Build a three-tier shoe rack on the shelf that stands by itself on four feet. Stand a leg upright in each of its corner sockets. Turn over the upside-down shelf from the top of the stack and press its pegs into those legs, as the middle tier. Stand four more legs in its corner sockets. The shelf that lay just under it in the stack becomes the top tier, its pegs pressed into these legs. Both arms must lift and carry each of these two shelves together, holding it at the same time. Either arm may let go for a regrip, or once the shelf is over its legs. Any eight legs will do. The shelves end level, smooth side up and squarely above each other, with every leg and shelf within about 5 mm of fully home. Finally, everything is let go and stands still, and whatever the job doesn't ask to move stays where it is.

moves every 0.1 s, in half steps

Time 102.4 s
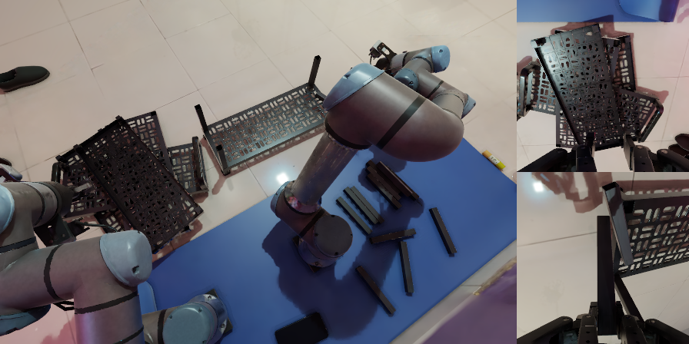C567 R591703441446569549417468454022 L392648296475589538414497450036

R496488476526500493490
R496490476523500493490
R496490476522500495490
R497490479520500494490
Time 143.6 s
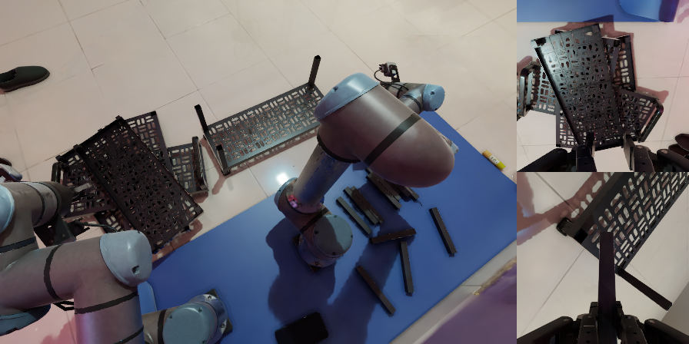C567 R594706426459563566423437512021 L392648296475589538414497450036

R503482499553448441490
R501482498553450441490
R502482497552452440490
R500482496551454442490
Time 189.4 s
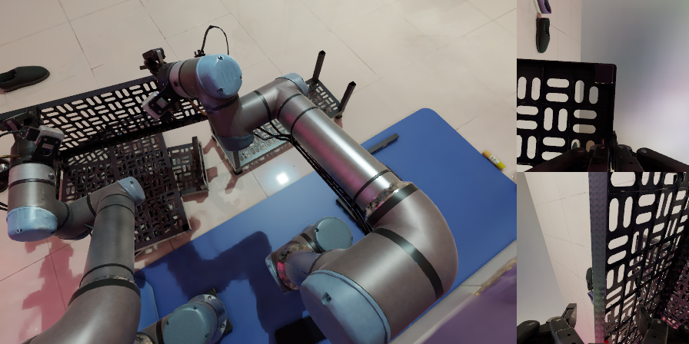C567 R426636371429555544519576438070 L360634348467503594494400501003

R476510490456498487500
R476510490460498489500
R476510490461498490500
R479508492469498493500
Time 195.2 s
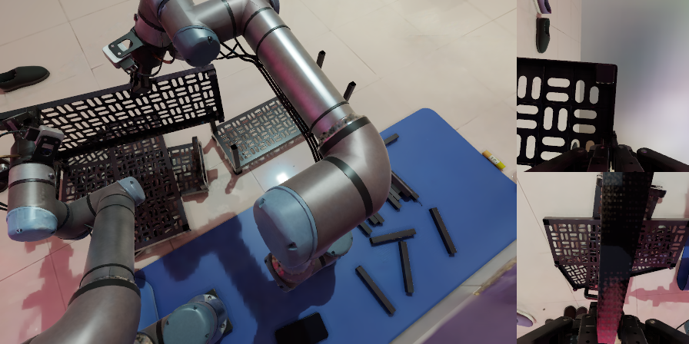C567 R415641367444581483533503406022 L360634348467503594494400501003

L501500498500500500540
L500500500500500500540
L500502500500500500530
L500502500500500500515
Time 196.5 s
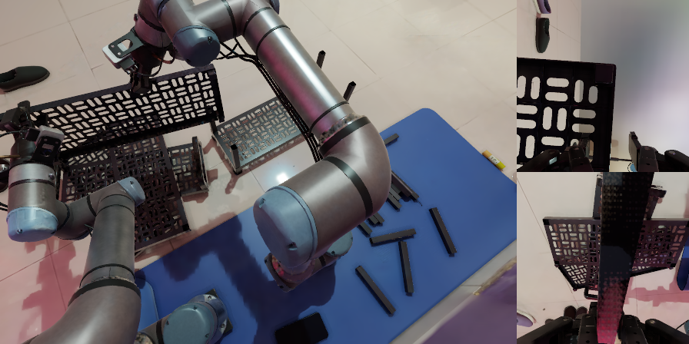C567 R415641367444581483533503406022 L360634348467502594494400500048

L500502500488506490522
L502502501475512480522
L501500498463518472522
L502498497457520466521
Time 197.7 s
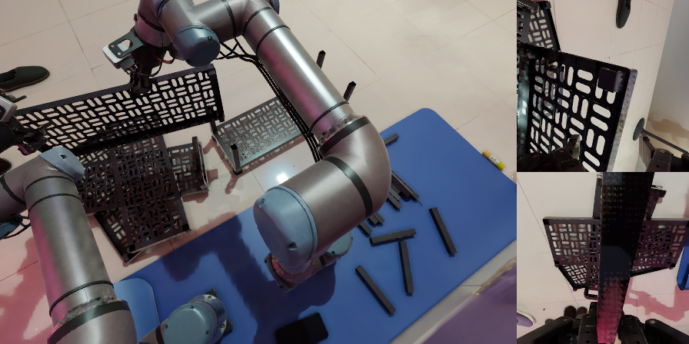C567 R415641367444581483533503406022 L359637349501557582464423553070

L499504494463518469500
L499504494465516473500
L498504496468514475500
L498504496470514476500
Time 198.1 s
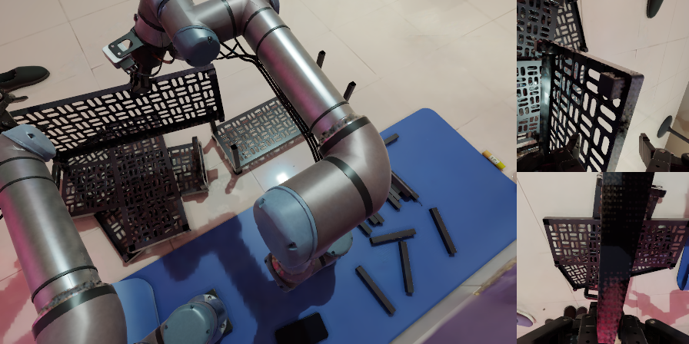C567 R415641367444581483533503406022 L359638348513567573460436566070

L497504498477512481500
L497504498477512481500
L497504498477512481500
L497504498475512480500
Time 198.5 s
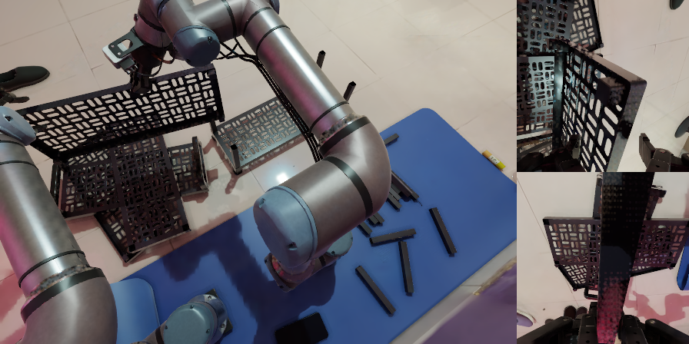C567 R415641367444581483533503406022 L359639348524574563459449575070

L498502496477512481500
L498502496475512480500
L498502496473514479500
L498504496470514476500
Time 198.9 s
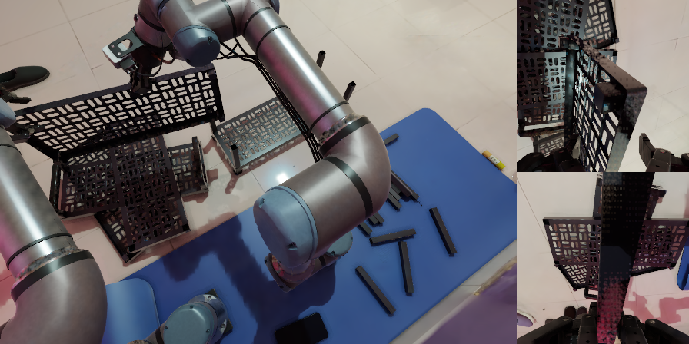C567 R415641367444581483533503406022 L359639348532577555459459581070

L497502498476512482500
L498502496472514478500
L498502496467516474500
L499502497472514478500
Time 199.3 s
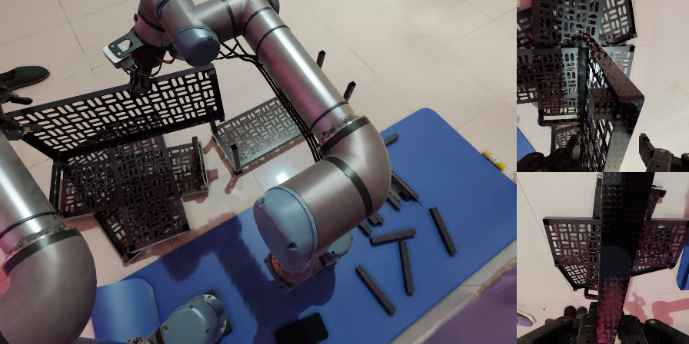C567 R415641367444581483533503406022 L358640348543580542461475588070

L500502496465516473500
L500502496461518471500
L500500496468514475500
L502500497478512482500
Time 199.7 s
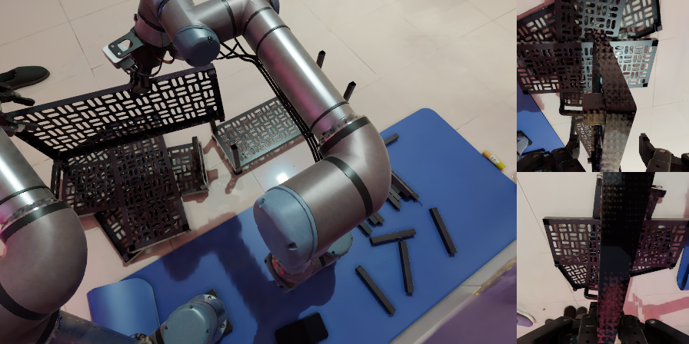C567 R415641367444581483533503406022 L358640347555579527465492593070

L502498497488506490500
L501498498494504494500
hold
hold
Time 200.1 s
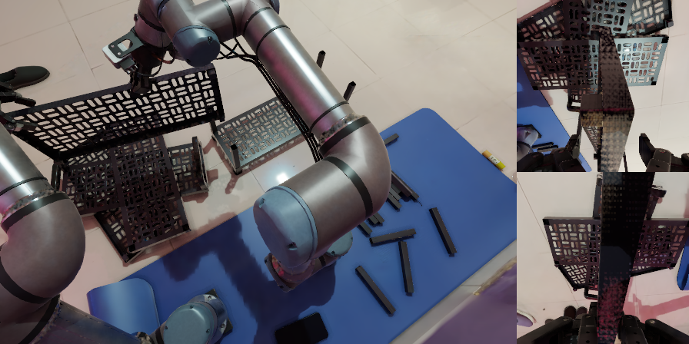C567 R415641367444581483533503406022 L358640347558578523467497594070

hold
hold
hold
hold
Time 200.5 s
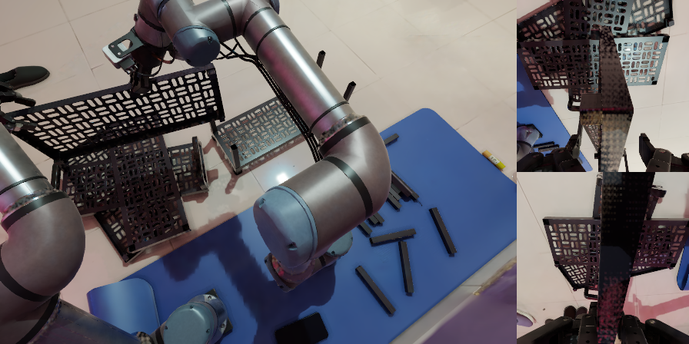C567 R415641367444581483533503406022 L358640347558578522467498594070

hold
L500500500500500500460
L500500500500500500460
L501500498500500500460
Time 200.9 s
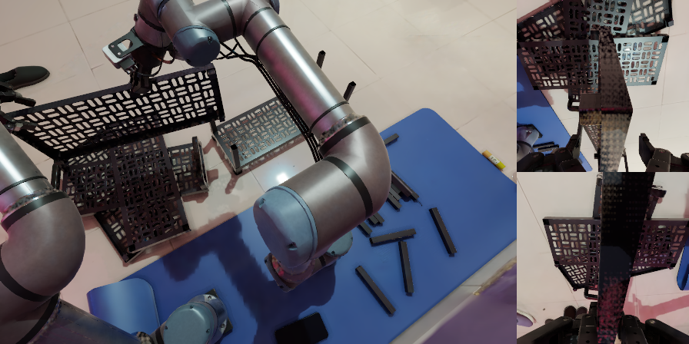C567 R415641367444581483533503406022 L358640347558578523467497594061

hold
L501500498500500500460
L501498498500500500461
L501498498502500501470
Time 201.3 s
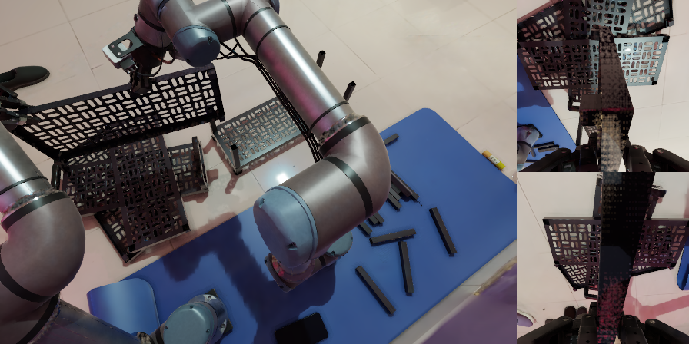C567 R415641367444581483533503406022 L358640347558578522467497594026

L500498500500500500470
L500498500500500500477
L500500500500500500477
L500500500500500500477
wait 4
R511500505502498501490 L512502503503498502490
R521502508505498503490 L524502508505498503490
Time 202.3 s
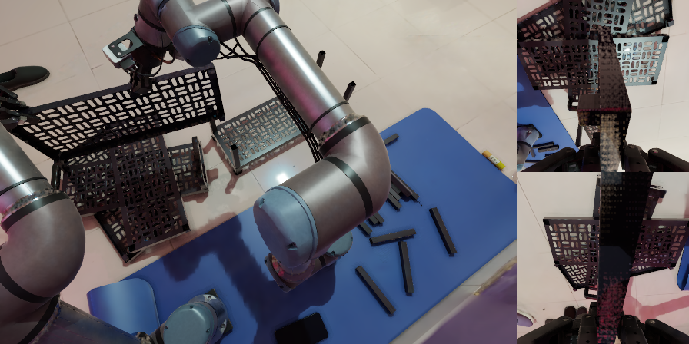C567 R415641367444581483533503406022 L359640347558578523467497594022

R532502513508498503490 L534504510507498504490
R540504516510498504490 L540504511510498504490
R542504517511496505490 L545504511510498504490
R543504518511496505490 L546506513511496505490
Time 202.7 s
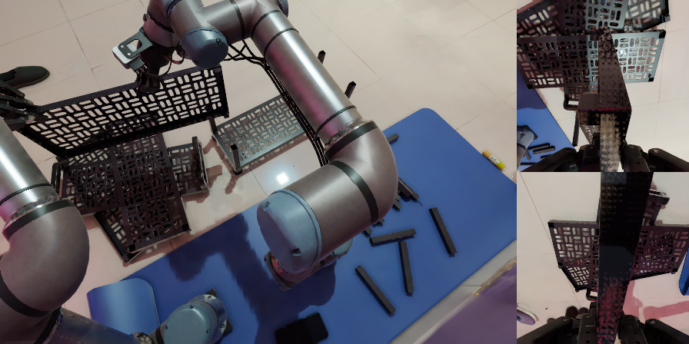C567 R419641369443581485534507406022 L363640348557578526466493594022

R545506519511496505490 L549506512511496505490
R545506519511496505490 L549506512511496505490
R535504515508498503490 L539504510508498503490
R536504513510498504490 L539506510510498504490
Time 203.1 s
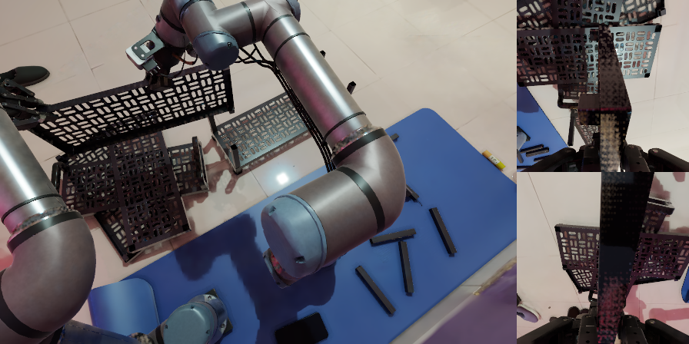C567 R424642371442581488535512407022 L368641350555578531465488593022

R538506512510498504490 L540506508510498504490
R539506513511498505490 L541506509511498505490
R544506513511498505490 L546506510511498505490
R545506514511498505490 L546508510511498505490
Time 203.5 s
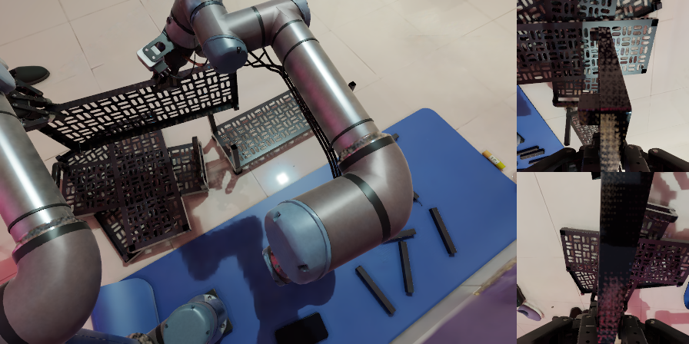C567 R428642372441580491536516408022 L373641351553578534464484592022

R546508513511498505490 L549508509511498505490
R546508513513498506490 L549508509511498505490
R546508513513498506490 L549508509513498506490
R536506511511498505490 L538506507510498504490
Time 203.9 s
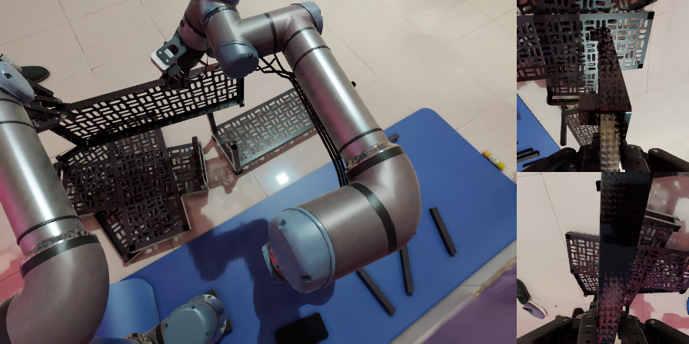C567 R435643374439579495536521409022 L379642352551577539464478591022

R536506511511498505490 L538508507510498504490
R537506509511500505490 L538508507511500505490
R541508509511500505490 L542508508511500505490
R543508510513500506490 L545510507513500506490
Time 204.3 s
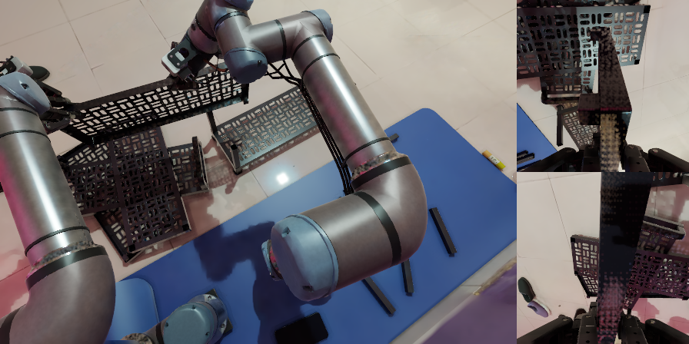C567 R439644375438578498536526410022 L384643353550576542464474590022

R546508510513500506490 L547510508514500504490
R547508511514498504490 L550510507514500504490
R547508511514498504490 L550510507514498504490
R547510511514498504490 L550510507513498506490
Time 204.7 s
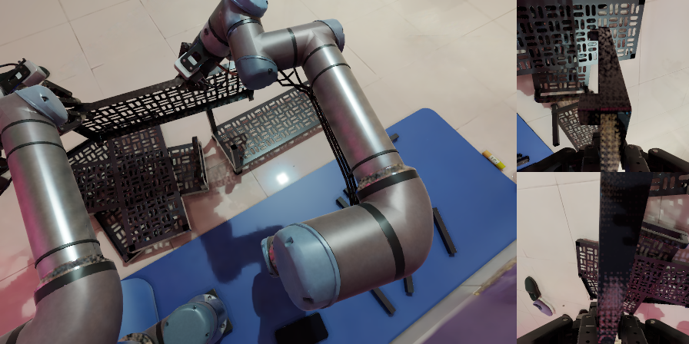C567 R445645376436577502536532412022 L389644354548574547464468588022

R537508509511500505490 L539508506511498505490
R538508507511500505490 L539508506511500505490
R538508507511500505490 L539508506511500505490
R541510507513500506490 L542510505513500506490
